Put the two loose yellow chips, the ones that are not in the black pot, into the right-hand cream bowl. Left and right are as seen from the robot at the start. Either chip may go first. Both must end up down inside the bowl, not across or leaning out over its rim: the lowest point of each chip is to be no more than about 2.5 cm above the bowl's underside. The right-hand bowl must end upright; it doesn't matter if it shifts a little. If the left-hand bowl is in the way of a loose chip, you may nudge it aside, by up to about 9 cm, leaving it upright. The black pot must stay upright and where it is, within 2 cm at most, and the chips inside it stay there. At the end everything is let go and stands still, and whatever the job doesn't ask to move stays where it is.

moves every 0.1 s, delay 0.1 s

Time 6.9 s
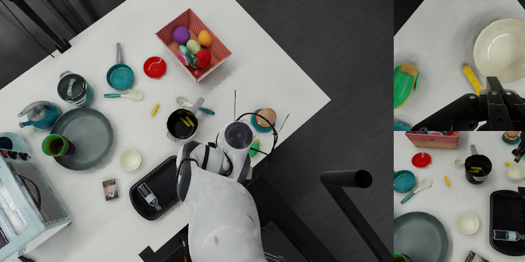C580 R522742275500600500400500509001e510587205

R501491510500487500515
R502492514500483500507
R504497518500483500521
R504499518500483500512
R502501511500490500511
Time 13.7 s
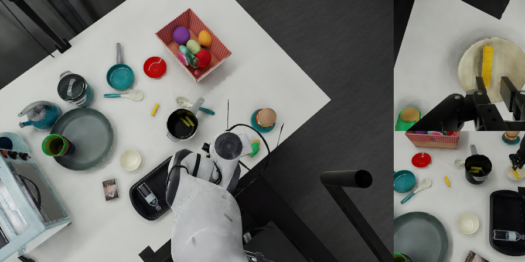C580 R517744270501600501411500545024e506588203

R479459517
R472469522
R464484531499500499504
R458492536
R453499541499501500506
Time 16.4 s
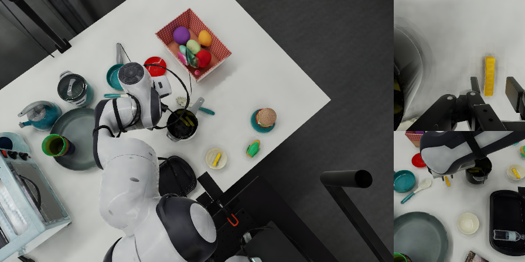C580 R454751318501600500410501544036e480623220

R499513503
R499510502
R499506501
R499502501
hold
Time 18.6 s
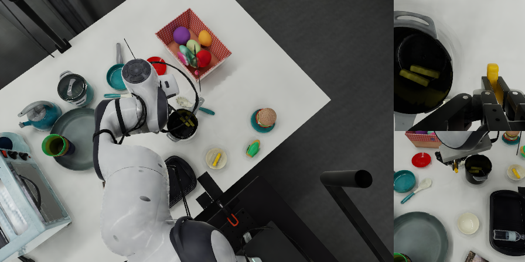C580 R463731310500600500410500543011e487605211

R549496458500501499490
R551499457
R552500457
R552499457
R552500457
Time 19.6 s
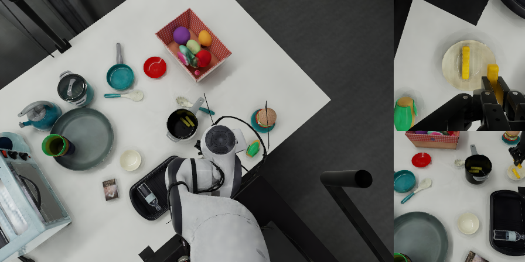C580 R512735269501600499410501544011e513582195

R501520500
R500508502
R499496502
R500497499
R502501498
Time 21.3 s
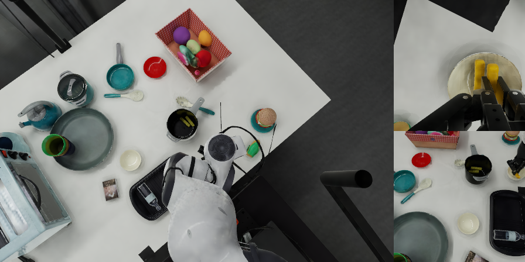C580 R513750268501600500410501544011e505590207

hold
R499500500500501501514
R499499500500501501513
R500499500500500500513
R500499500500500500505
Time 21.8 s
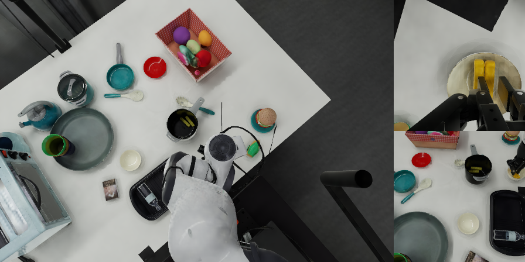C580 R513750268500600500411500545022e505590206

R500487499
R500474499
R499465498500500500515
R500466497500500500515
R503470496500501499530
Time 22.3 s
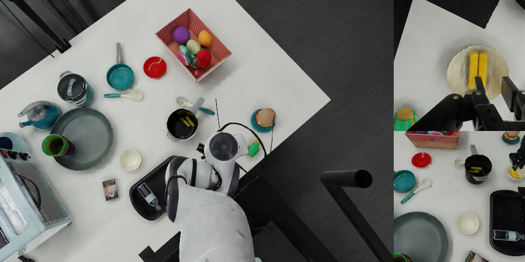C580 R513739269500600501410500544031e512584198

R501469495499501500520
R502469492499500500534
R503470491499500500528
R504473488500500500533
R503475489500500499524
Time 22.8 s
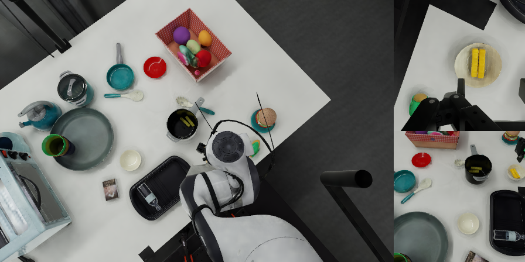C580 R513724266500600500410500544068e533577187

R503486493500501499515
R501496498500501499506
R500503500
hold
hold
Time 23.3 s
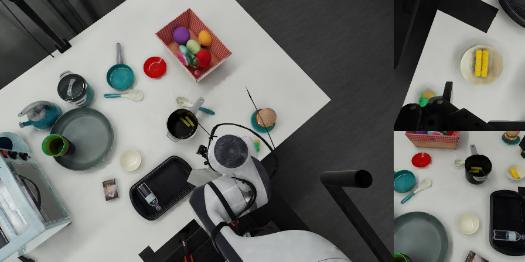C580 R514719263500600500411500545088e545576181

hold
hold
hold
hold
hold
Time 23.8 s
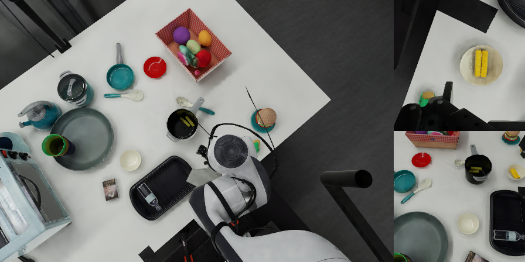C580 R514719263500600500411500545088e545576181

hold
hold
hold
hold
hold
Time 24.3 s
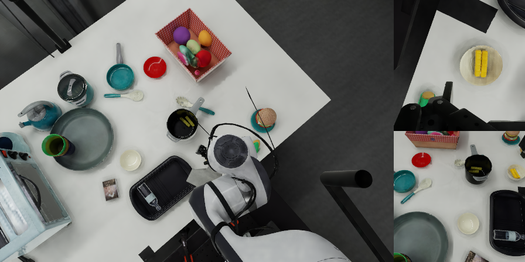C580 R514719263500600500411500545088e545576181

hold
hold
hold
hold
hold
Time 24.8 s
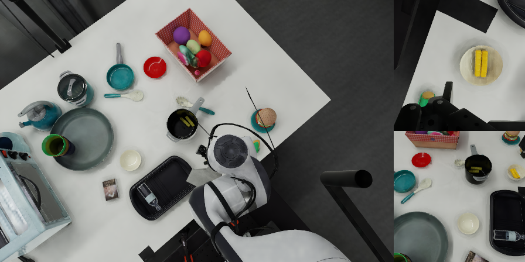C580 R514719263500600500411500545088e545576181

done
